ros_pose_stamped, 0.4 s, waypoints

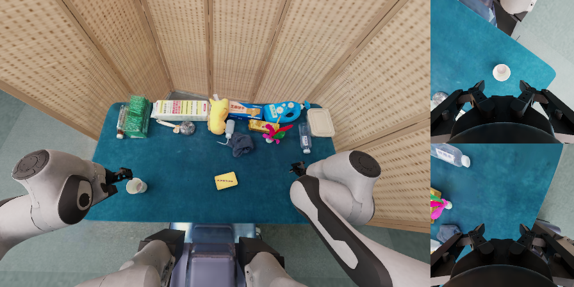R 376 -342 171, 0 0 -100, -94 -34 0, 85. L 296 394 208, 0 1 -100, -59 81 0, 85. Camera 253 2 853, 37 3 -93, 9 -100 0
right_pose: {position: {x: 0.3764, y: -0.3418, z: 0.1715}, orientation: {x: 0.820, y: -0.572, z: 0.001, w: 0.001}}
right_gripper: {position: 0.0848}
left_pose: {position: {x: 0.2961, y: 0.3944, z: 0.2079}, orientation: {x: -0.312, y: 0.950, z: 0.002, w: 0.001}}
left_gripper: {position: 0.0847}

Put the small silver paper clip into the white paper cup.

finished: true
